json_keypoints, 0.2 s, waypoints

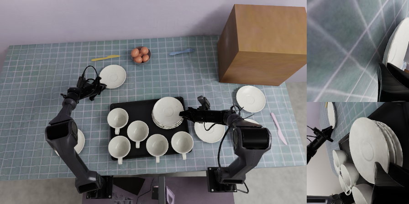R 297 -140 74, 28 78 -56, -21 -52 -83, 15. L 505 275 24, 54 -45 -71, 54 -46 71, 7. Camera -7 5 1033, 37 0 -93, -5 -100 -2
{"right": {"points": [262.5, -233.6, 140.6, 300.3, -130.8, 88.4, 293.1, -148.8, 59.4]}, "left": {"points": [440.1, 329.6, 109.4, 512.3, 269.0, 34.0, 497.8, 281.2, 15.0]}}

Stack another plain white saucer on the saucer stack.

{"right": {"points": [264.9, -225.6, 150.3, 299.7, -132.2, 81.1, 291.1, -154.9, 55.3]}, "left": {"points": [440.3, 328.3, 106.9, 510.6, 268.7, 29.4, 499.8, 277.8, 15.2]}}
